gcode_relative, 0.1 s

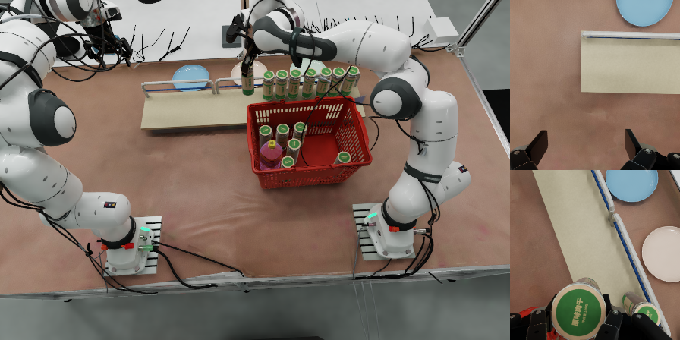R 557 9 337, 5 25 -97, 92 -39 -5, 54. L 549 496 398, -9 0 -100, 1 -100 0, 89. Camera -293 11 1165, 44 -1 -90, -6 -100 -2

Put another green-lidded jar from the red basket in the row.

T1 G91 G1 X6.3 Y-1.3 Z-11.3 A-0.1 B0.1 C-0.4 S13.0
T2 G91 G1 X0.0 Y0.0 Z0.0 A0.0 B0.0 C0.0 S88.8
